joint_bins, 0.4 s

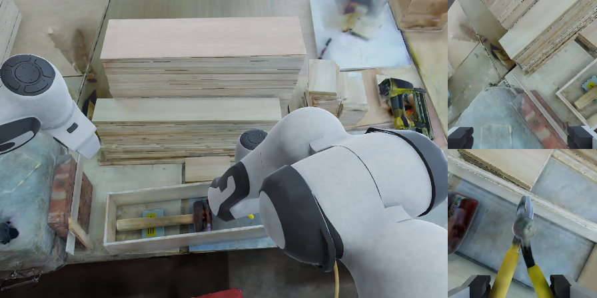R joints 30 47 -2 -117 5 163 27, 497 -74 134, 0 0 -100, 67 -74 0, 49. L joints -34 -15 35 -152 53 146 30, 448 353 430, 28 31 -91, -39 -83 -40, 77. Camera 44 -76 1059, 54 9 -84, 16 -99 0

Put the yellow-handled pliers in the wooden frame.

127 156 129 145 129 139 127 20 128 128 128 128 128 128 128 253
